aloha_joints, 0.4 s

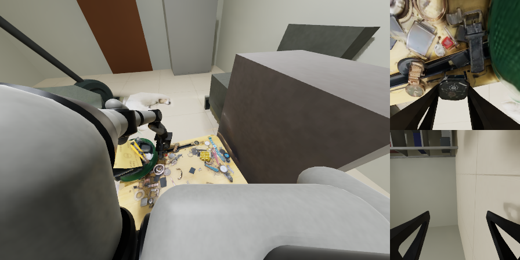R joints 34 37 17 -42 -88 -31 -86, -250 -452 -122, -99 -1 -11, 11 -1 -99, 89. L joints -56 22 -73 -39 -86 -56 -9, 509 248 32, 0 -2 -100, 2 100 -2, 42. Torso joints 188. Base. Camera 64 59 629, 70 -1 -71, 0 -100 1
[-0.981, 0.385, -1.277, -0.677, -1.495, -0.971, -0.149, 0.47, 0.602, 0.647, 0.300, -0.735, -1.531, -0.537, -1.503, 0.99, 0.188, 0.000, 0.000, 0.000]

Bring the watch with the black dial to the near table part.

[-1.003, 0.425, -1.318, -0.749, -1.412, -0.966, -0.203, 0.41, 0.602, 0.647, 0.300, -0.735, -1.531, -0.537, -1.503, 0.99, 0.188, 0.000, 0.000, 0.000]
